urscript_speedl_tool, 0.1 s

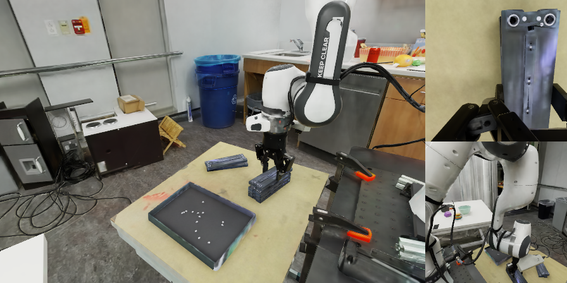R 181 451 604, 1 100 -1, 62 -2 -79, 53. Camera 398, -2 47 88, 100 4 0

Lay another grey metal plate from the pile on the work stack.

speedl(in_tool([0.000, 0.000, 0.000, 0.00, 0.00, 0.00]), a=5)
rq_move(216)
